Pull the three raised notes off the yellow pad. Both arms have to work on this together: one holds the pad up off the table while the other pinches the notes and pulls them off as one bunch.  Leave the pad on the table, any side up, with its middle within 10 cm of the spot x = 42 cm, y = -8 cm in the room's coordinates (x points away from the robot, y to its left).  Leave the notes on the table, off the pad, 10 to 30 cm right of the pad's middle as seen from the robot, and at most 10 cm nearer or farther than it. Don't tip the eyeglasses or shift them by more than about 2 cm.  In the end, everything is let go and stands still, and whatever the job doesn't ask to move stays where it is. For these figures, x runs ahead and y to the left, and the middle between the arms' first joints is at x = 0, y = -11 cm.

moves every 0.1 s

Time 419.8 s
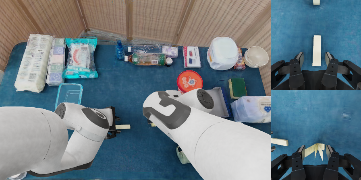C569 R525703289466594497594535508051e543552222 L482709285548587504508500400048e437556233

R500501502500500500510
hold
R500497500 L500498499
R499497499 L500498499
R499498498 L500498499
R499498498 L500498499
R499498498 L500498499
R499498498 L500498499
R499498498 L500498499
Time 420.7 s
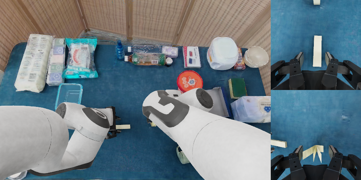C569 R525704290466594497594534508057e543553222 L483709285548587504508500400048e437556233

R501491498500500500517 L496492499
R504485498500500500517 L492486498
R510470498500500500514 L484473497
R516458497499500500506 L477462494
R518452495 L474456492
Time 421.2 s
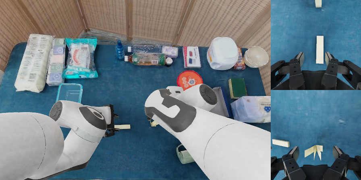C569 R527697292466594498594534510074e546551218 L480703287548588506508502400048e438553227

R518450492 L472453490
R513464489 L478466488497499499500
R507479487498502500500 L484479486497499500500
R503492486497502499500 L490491486496499500500
R502500487497501499500 L494498487495500500500
